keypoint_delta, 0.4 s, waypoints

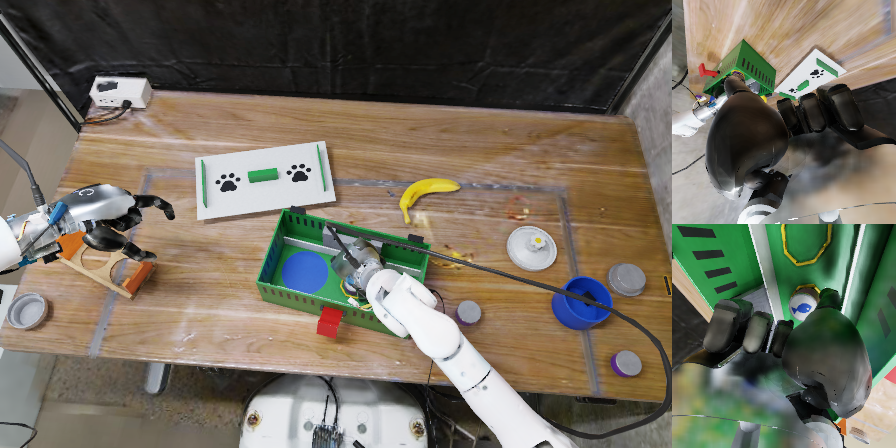R 46 992 373, 23 97 10, 44 -1 -90, 63, tips -35 -125 242, -32 -200 243, -7 -144 142, 13 -146 137, 32 -150 128. L -321 786 379, 49 87 -11, 23 0 97, 69, tips -41 130 234, -42 212 235, -12 153 144, 5 159 133, 24 162 123. Camera 1038, 0 89 46, 100 0 0

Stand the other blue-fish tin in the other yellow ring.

R552382498480502499474506487t500500500i500500500 L500500500501500504499500496t500500500i500500500
